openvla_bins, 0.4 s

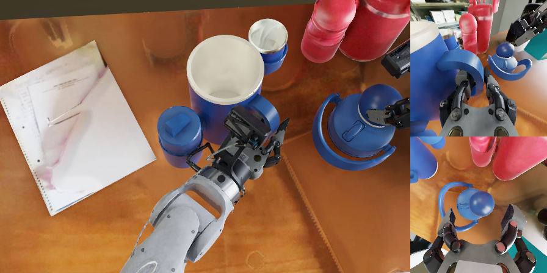R 329 -68 896, -34 -23 91, 83 -53 17, 108. L 128 -28 892, 64 -69 34, 77 60 -22, 15. Camera 977, 0 -32 -95

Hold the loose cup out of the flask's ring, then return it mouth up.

111 131 112 136 104 107 230 115 161 120 131 131 148 0
